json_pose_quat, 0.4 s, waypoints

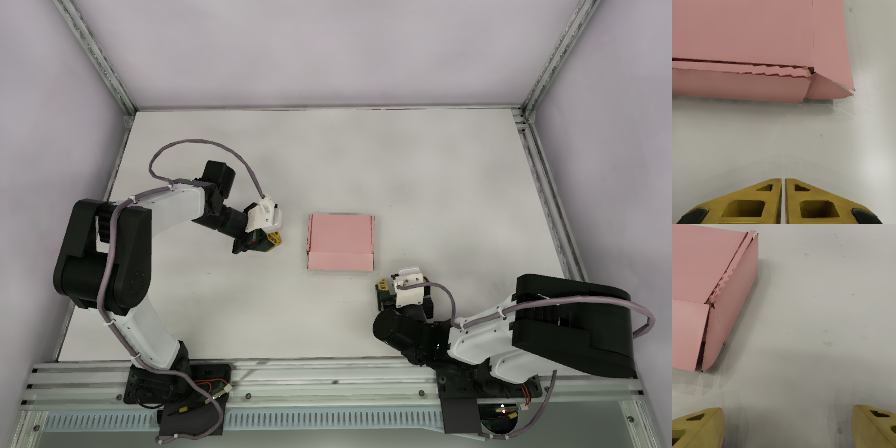R 200 -147 34, 91 8 -41, 12 -99 7, 56. L 290 125 55, -6 -73 -68, -100 2 6, 0. Camera -112 -5 852, 49 -1 -87, -2 -100 0
{"right": {"position": [0.200, -0.147, 0.034], "rotation": [0.003, -0.836, -0.069, -0.544], "gripper": 0.056}, "left": {"position": [0.290, 0.125, 0.055], "rotation": [0.303, 0.652, -0.646, 0.256], "gripper": 0.000}}

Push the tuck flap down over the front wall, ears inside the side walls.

{"right": {"position": [0.202, -0.130, 0.048], "rotation": [0.042, -0.828, -0.075, -0.554]}, "left": {"position": [0.291, 0.124, 0.076], "rotation": [0.305, 0.630, -0.655, 0.285]}}
